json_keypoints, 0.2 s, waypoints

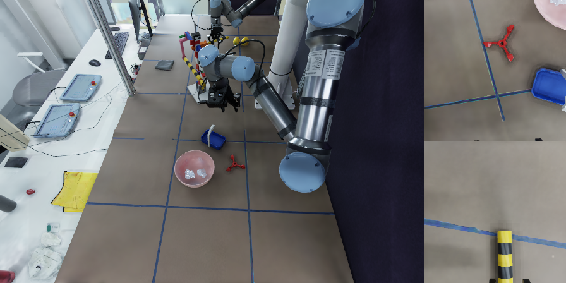R 401 -460 85, -2 21 -98, 99 16 2, 32. L 314 430 303, -30 -8 -95, 94 -23 -27, 59. Camera 360 1117 1016, 3 -58 -82, -100 -4 -2
{"right": {"points": [403.5, -484.5, 202.7, 375.9, -463.8, 84.9, 426.9, -455.5, 85.7]}, "left": {"points": [349.4, 438.9, 417.7, 350.9, 420.7, 292.7, 277.2, 438.6, 314.1]}}

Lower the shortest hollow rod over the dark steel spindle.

{"right": {"points": [404.0, -485.0, 202.0, 375.4, -464.2, 84.4, 426.6, -455.8, 85.0]}, "left": {"points": [351.0, 436.5, 392.1, 352.2, 429.3, 265.9, 277.8, 441.8, 289.2]}}
